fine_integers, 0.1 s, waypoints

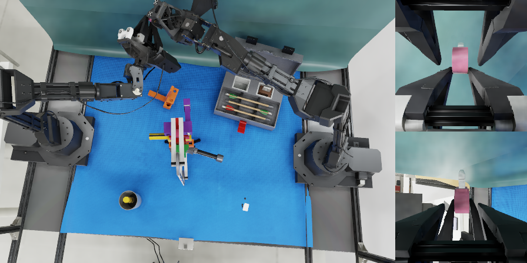R 292 124 375, 51 73 -44, 5 -54 -84, 41. L 293 147 359, 99 -10 13, 6 -55 -83, 19. Camera -195 -21 1047, 25 1 -97, 8 -100 1
29197,12387,37515,-20665,2669,-6001,4140,29340,14651,35901,-14740,9001,-17755,1897

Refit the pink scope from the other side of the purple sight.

28939,12224,37532,-20624,2714,-6093,0,29340,14650,35903,-14830,9118,-17780,0
